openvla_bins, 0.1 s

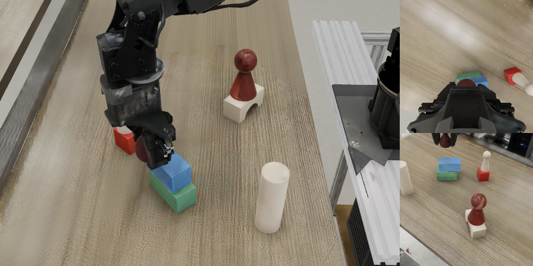R -52 11 503, 1 73 68, -48 -59 65, 31. Camera 460, 0 -72 -69

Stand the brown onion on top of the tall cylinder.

136 127 126 128 129 129 108
